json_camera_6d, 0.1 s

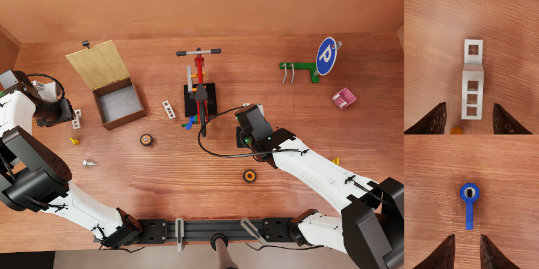R 153 -10 761, 0 -18 98, 100 -6 -1, 22. L -460 -62 777, -6 7 100, 95 -30 8, 40. Camera 786, -2 -32 -95
{"right": {"position": [0.153, -0.010, 0.761], "rotation": [-0.065, -0.982, -0.178, 0.998, -0.063, -0.014], "gripper": 0.022}, "left": {"position": [-0.460, -0.062, 0.777], "rotation": [-0.302, -0.952, 0.045, 0.951, -0.298, 0.080], "gripper": 0.040}}

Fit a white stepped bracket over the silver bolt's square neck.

{"right": {"position": [0.153, -0.010, 0.761], "rotation": [-0.065, -0.982, -0.179, 0.998, -0.063, -0.014], "gripper": 0.022}, "left": {"position": [-0.454, -0.056, 0.804], "rotation": [-0.292, -0.954, 0.067, 0.956, -0.287, 0.065], "gripper": 0.040}}
